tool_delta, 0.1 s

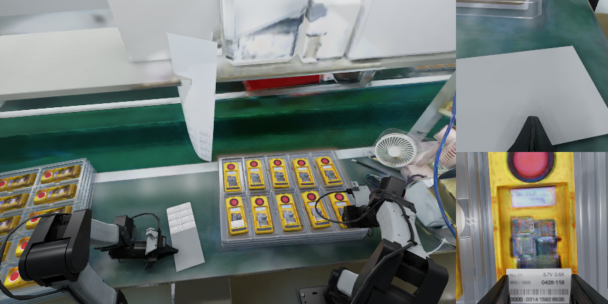R 389 769 357, -3 93 37, 100 2 3, 43. L -212 833 276, 89 45 11, 13 -3 -99, 0. Camera 847, -3 76 65, 100 3 0

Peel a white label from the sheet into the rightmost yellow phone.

R510500490499505499495 L483499501500490502500
